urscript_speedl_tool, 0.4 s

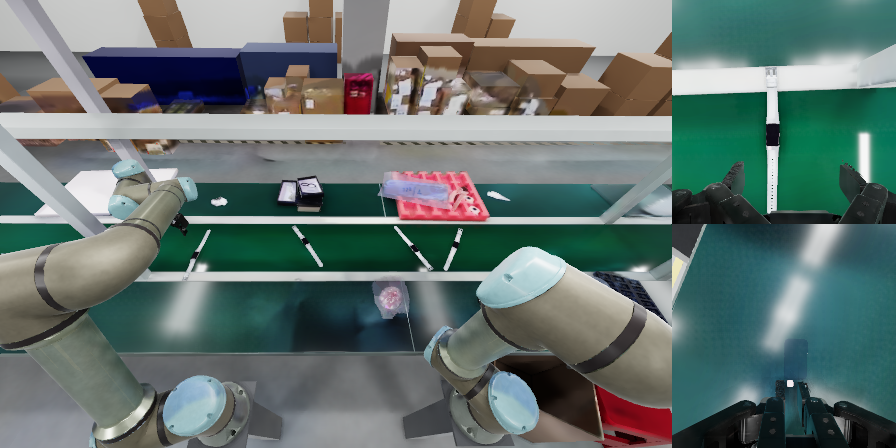R 563 927 383, 0 100 0, -41 0 91, 14. L -638 784 645, 0 100 0, -100 0 4, 87. Camera 940, 1 75 66, 100 -1 0

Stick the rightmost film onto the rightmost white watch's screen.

speedl(in_tool([0.001, 0.000, -0.004, 0.00, 0.00, 0.00]), a=5) # right
rq_move(214) # right
speedl(in_tool([0.000, 0.000, 0.000, 0.00, 0.00, 0.00]), a=5) # left
rq_move(0) # left
